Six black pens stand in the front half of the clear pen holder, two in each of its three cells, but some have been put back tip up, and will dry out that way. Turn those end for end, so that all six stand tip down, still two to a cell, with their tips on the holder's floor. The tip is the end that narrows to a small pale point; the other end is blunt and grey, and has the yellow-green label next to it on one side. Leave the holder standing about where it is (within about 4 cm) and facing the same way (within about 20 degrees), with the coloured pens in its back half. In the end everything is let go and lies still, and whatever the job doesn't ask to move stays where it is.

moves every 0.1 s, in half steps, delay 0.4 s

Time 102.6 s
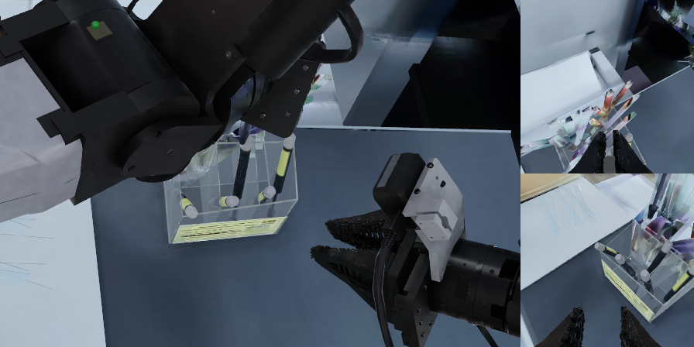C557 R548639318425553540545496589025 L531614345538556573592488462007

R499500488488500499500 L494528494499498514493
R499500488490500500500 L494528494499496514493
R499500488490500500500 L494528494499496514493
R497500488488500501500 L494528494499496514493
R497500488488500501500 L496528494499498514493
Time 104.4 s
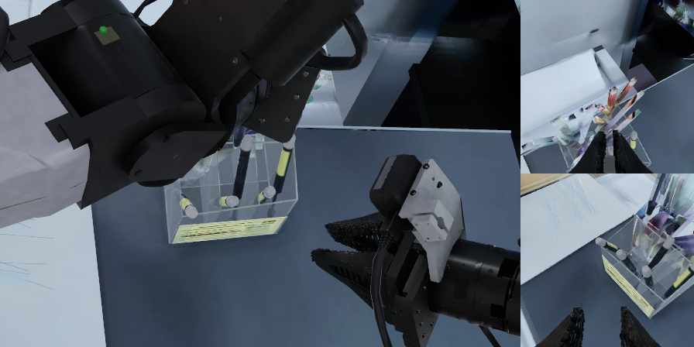C557 R548639318426554539544496590025 L531615345536557574592490462007

R498502490490500502500 L498518496500500510493
R498502490492500502500 L498518496500500508493
R498502490492500502500 L498516498500500508493
R498502492492500502500 L498516498500500508493
R498502490492502502500 L498516498500500508493
R498502490492502502500 L496518500500500506493
R498502490490500502500 L494520502
R498502490490500502500 L486530503500500504493
R498502490490500502500 L480538505
R498502490492502502500 L478544503
R498502490492502502500 L480520505504502496493
R498500492492500502500 L486502507508502490493
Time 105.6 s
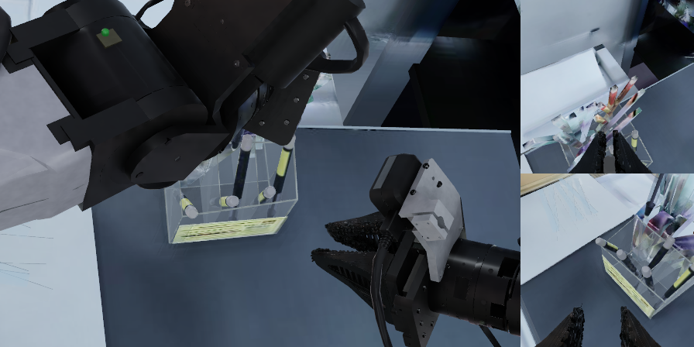C557 R548639318426555539544496590025 L530615345535557574592492462007

R498500492494500502500 L490494508511500486493
R498500494494500500500 L498494506511502486493
R498500494 L502502504511502486493
R498500494 L502510502509502488493
R498500494494502502500 L502518500509502488493
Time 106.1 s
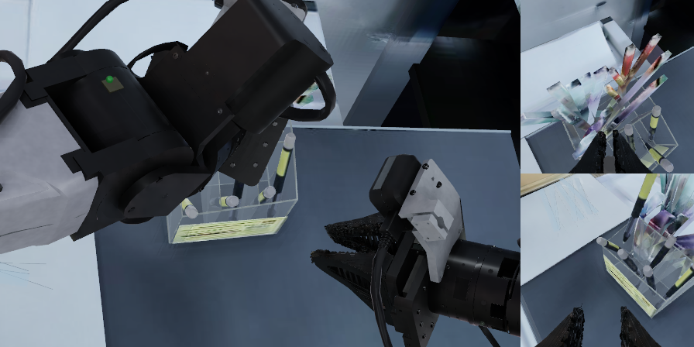C557 R548639317425555538544497590025 L528631344531563571593496462007

R500500494494502502500 L502518500509502488493
R500500494 L502520500508502490493
R498500494 L504510500508502490493
R498500494 L504506500506502490493
R500500494 L504508500506502492493
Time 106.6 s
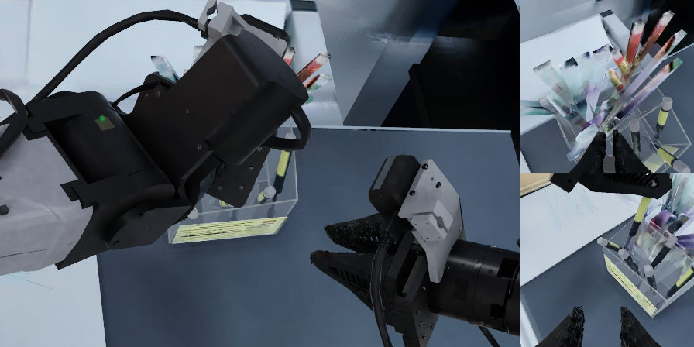C557 R548639317425555538544497590025 L528639344532562572593495462007

R498500494494502502500 L502512500504502494493
R498500494494500502500 L500516498
R498500494494500502500 L500516498
R498500494494502502500 L498520496
R500500494494502502500 L496522496500502500493
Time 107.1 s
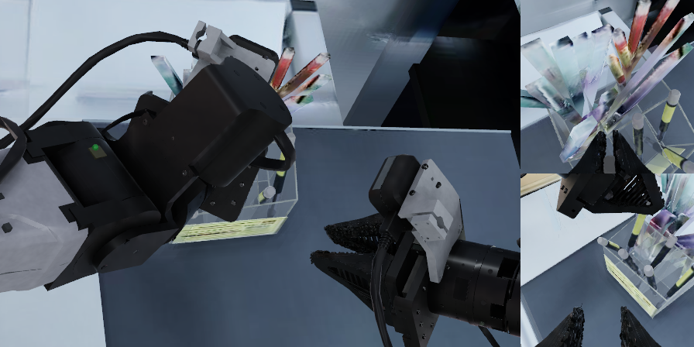C557 R548639317425555538544497590025 L528643344534560573592493462007

R500500494 L494528496
R498500494494500502500 L496524496
R498500494 L496522496
R498500494 L496518498
R500500494 L496518498
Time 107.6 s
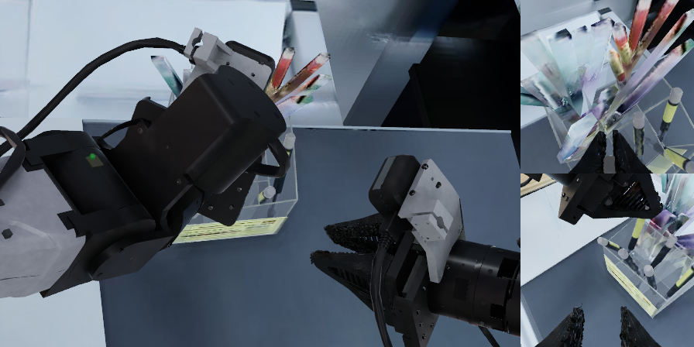C557 R548639317425555538544497590025 L528645344535559573592493462007

R500500494494502502500 L496518498
R498500494 L496520496
R498500494 L496518496
R500500494 L496520496
R500500494494502502500 L496518496
R498500494494502502500 L496518498
R498500494 L496518498
R498500494494502502500 L496518496
R498500494494502502500 L496518496
R498500494494502502500 L496518496
R500500494 L496518498
R500500494 L496518498
R500500494 L496518498
R500500496 L496518496
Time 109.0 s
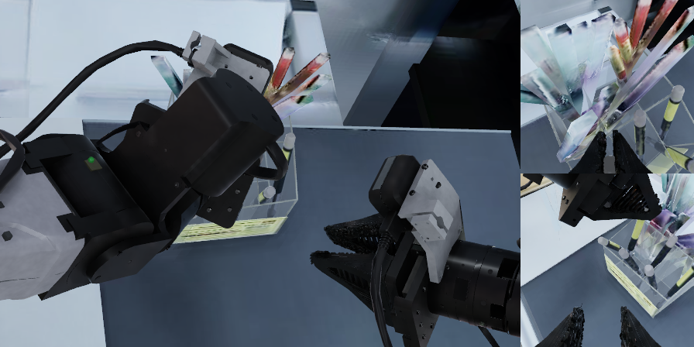C557 R548639317425555538544498590025 L528645344535559573592493462007

R500500496 L496518496
L498516496
L500510498
L500508498
L498510498
L498510498
L498510498
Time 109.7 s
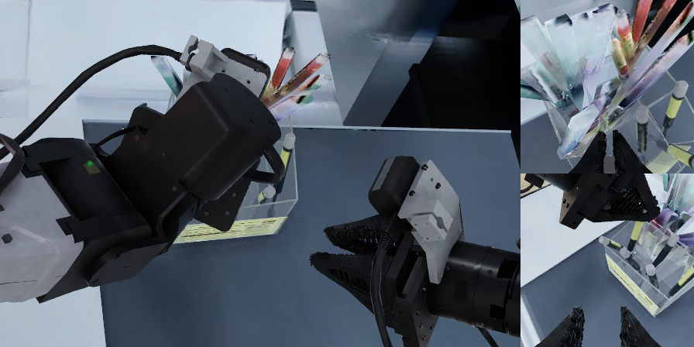C557 R548639317425555537544498590025 L528646343534559573592493462007

L498510498
L498510498
L500508498
L502504498
hold
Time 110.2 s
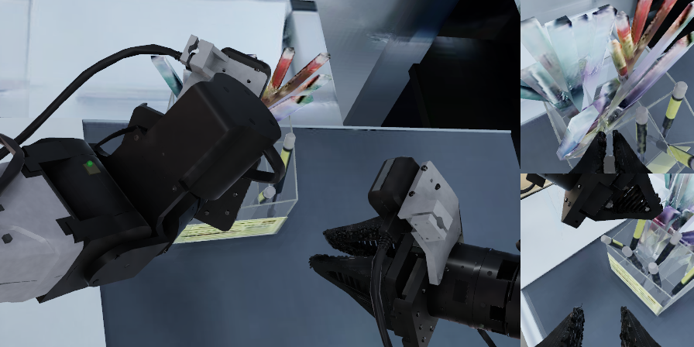C557 R548640316425555537544500590025 L528646343535559573592493462007

hold
hold
hold
L500502500498500500514
L500502500498500500514
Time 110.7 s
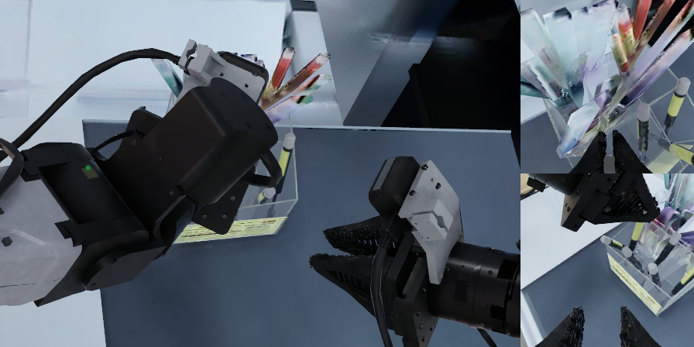C557 R548639316425555537544500590025 L528647343535559573592493462007

L500502498498500500512
hold
hold
hold
L496488492
L493472484
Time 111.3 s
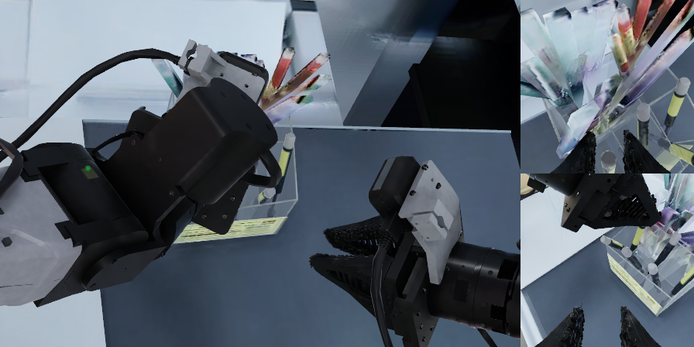C557 R548639316425555537544500590025 L528647343535559573592493462020

L485444467
L474416453
L472412451
L474418457
L462440460
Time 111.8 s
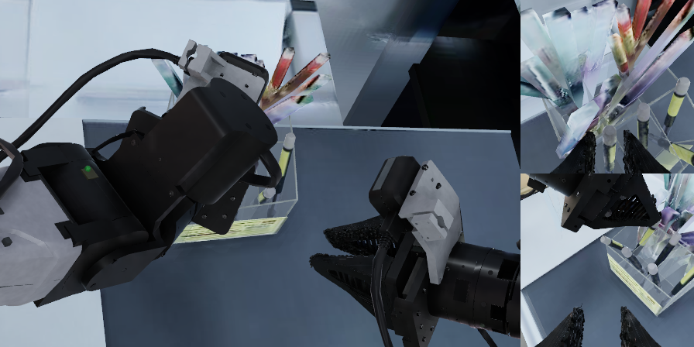C557 R548639316425555537544500590025 L527647343534559573592493462020

L448460460498496504500
L434460461496496504500
L425444467
L415434476
L407434484
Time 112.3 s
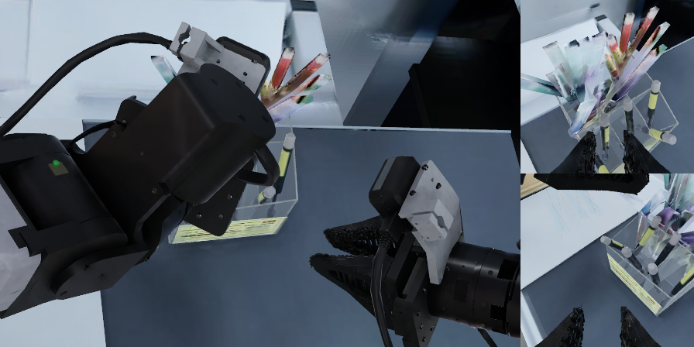C557 R548639316425555537544500590025 L524636337537558573591493460020

L422452493
L428466495
L436476491
L434480491496502506500
L438472493
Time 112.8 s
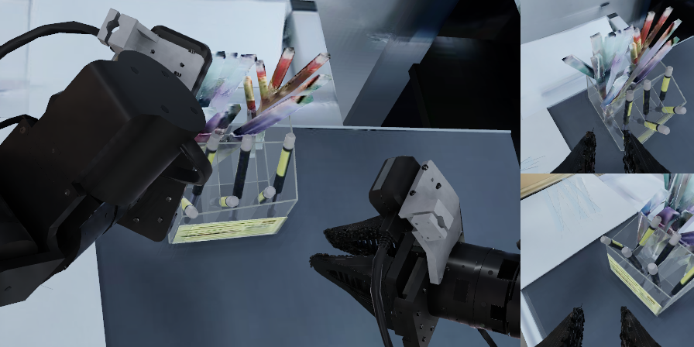C557 R548639316425555537544500590025 L512628332536558573592492462020

L452470492
L460476488
L465482486
L464484488
L464482490
